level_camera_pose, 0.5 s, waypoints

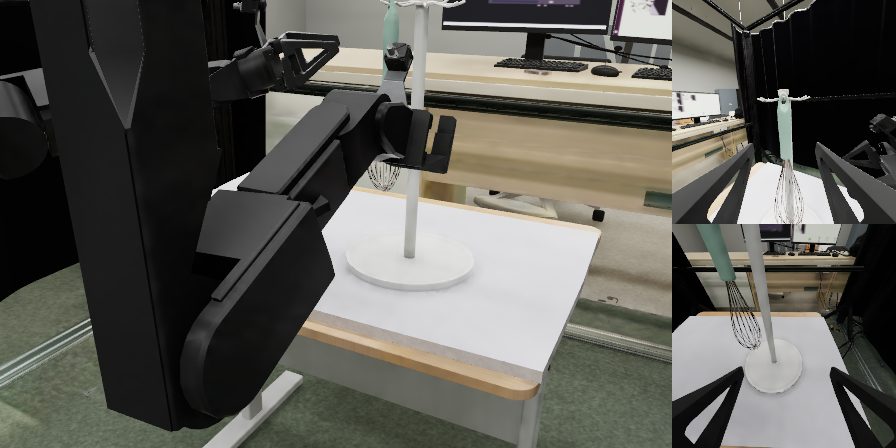R 96 199 781, 43 39 82, 88 0 -47, 99. L -8 85 926, 95 -31 -3, -2 5 -100, 69. Camera 431, 0 37 93, 100 0 0
R524550445543539582588500453099 L498521481595469497498505400069

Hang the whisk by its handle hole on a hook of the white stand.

done
